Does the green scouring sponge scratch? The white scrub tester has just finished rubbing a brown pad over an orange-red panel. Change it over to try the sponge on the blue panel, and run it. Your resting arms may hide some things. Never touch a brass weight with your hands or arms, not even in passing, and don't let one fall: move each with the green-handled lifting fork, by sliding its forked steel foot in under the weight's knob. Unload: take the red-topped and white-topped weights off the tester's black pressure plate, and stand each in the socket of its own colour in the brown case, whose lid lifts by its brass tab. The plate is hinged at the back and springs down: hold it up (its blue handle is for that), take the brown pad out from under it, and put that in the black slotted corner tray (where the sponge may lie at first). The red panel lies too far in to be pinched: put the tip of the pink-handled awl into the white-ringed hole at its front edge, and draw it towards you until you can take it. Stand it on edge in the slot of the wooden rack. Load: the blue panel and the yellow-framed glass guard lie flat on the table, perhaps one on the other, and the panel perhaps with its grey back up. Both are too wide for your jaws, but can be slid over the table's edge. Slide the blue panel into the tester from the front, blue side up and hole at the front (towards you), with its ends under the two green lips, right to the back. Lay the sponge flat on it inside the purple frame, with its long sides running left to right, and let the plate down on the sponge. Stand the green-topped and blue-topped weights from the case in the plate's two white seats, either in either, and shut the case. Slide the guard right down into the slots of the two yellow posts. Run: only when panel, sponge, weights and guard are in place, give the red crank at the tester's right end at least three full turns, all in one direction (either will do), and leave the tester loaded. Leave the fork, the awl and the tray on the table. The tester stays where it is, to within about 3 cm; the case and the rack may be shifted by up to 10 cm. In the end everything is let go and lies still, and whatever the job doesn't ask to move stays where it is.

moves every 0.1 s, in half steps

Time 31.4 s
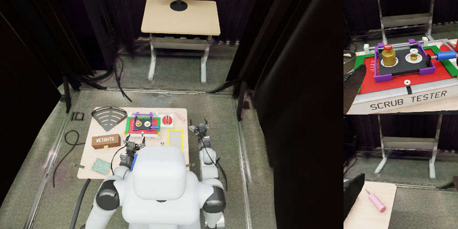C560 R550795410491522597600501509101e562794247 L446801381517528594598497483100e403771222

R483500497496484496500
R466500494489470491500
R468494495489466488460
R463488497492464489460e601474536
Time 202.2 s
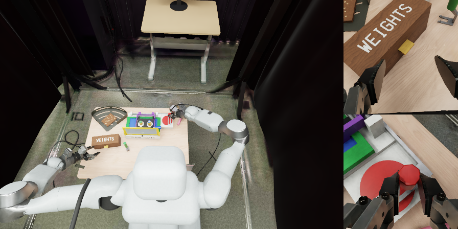C560 R498824432454579540565499576023e590721344 L375818358545570555577501436059e355696260

R450498509
R449498491
R449500477
R460500461
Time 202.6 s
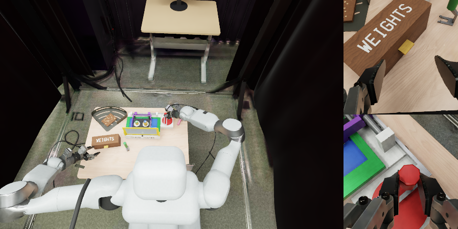C560 R490824432455579541566499575023e587722346 L375818358545570555577501436059e355696260

R466500447
R488500442
R508500445
R526500455
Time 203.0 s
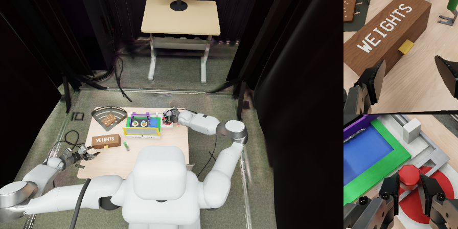C560 R489824422454579541565499576023e591722344 L375818358545570555577501436059e355696260

R537500467
R546500484
R551500498
R551500515
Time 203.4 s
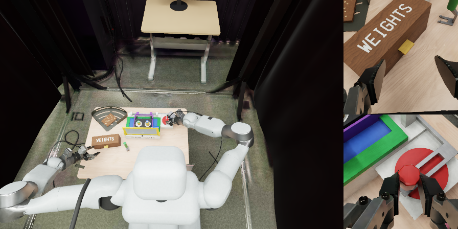C560 R496824419453579540564500577023e596720341 L375818358545570555577501436059e355696260

R549500528
R537500544
R529500558
R512498544503502497538
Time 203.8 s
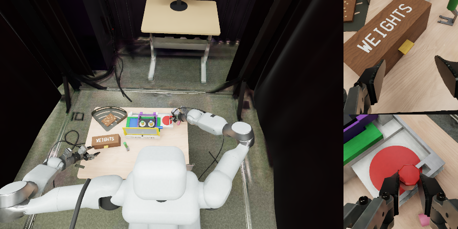C560 R503824426454579540565499576025e596720341 L375818358545570555577501436059e355696260

R500498511501498499538
R500500500500498500531
R500500500500500500512
hold
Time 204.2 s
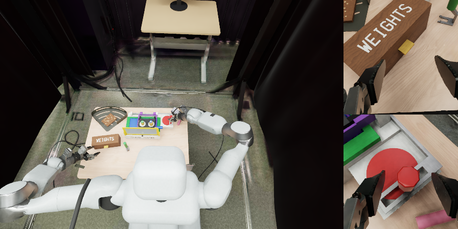C560 R502824427454579540565499576058e596720341 L375818358545570555577501436059e355696260

hold
hold
hold
R520468483
R539436468
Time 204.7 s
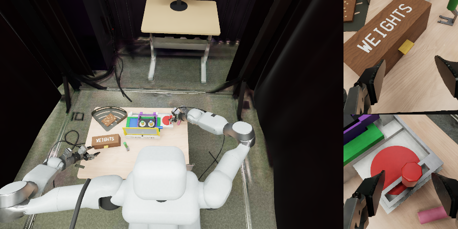C560 R505820424454579540565499576058e598718339 L375818358545570555577501436059e355696260

R539422474508488509500
R520428478512474519500
R522438479512470519500
R529436486514470517500
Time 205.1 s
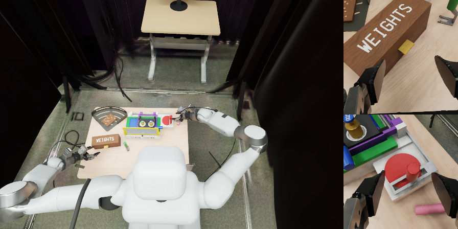C560 R508805419438570536550500587058e608713331 L375818358545570555577501436059e355696260

R521460496508484511500e523504475
R517490506e510510487
hold
hold
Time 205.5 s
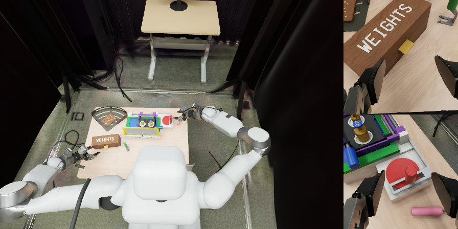C560 R511802419434567535546499589058e610713328 L375818358545570555577501436059e355696260

hold
hold
hold
hold
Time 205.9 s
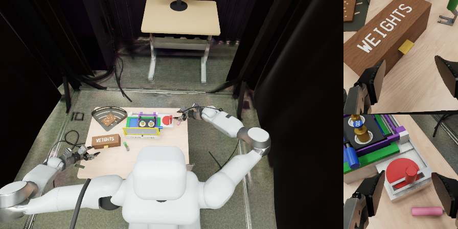C560 R511802419434567535546499589058e610713328 L375818358545570555577501436059e355696260

hold
hold
hold
hold
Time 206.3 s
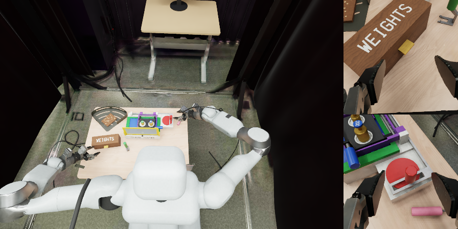C560 R511802419434567535546499589058e610713328 L375818358545570555577501436059e355696260

hold
hold
hold
hold
